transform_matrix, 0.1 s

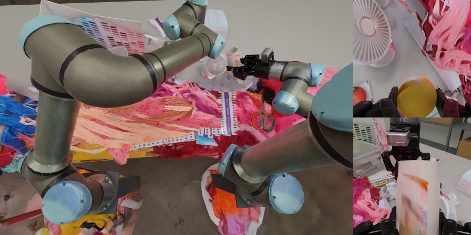R 532 -271 243, 55 66 -51, 77 -64 0, 51. L 641 -103 154, -5 -6 -100, -67 74 -1, 54. Camera 76 17 856, 32 -4 -95, -3 -100 3
right matrix: 0.324 0.767 0.554 0.532 0.387 -0.642 0.662 -0.271 0.863 0.000 -0.505 0.243; gripper: 0.051
left matrix: -0.739 -0.672 -0.050 0.641 -0.669 0.741 -0.057 -0.103 0.075 -0.009 -0.997 0.154; gripper: 0.054

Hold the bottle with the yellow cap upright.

right matrix: 0.321 0.767 0.556 0.531 0.388 -0.642 0.661 -0.279 0.864 0.003 -0.503 0.247; gripper: 0.011
left matrix: -0.768 -0.641 0.000 0.642 -0.641 0.768 -0.004 -0.110 0.002 -0.003 -1.000 0.076; gripper: 0.013
